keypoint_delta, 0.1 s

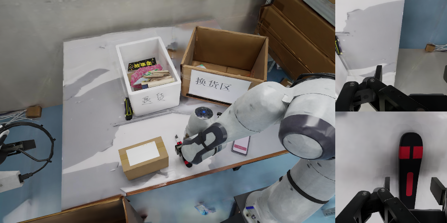R 92 996 408, -12 99 -6, -92 -13 -36, 60. L -478 625 268, -14 87 47, -96 0 -28, 88. Camera 1032, 0 84 55, 100 0 0

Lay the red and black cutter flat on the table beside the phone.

R495523506495499499504500499
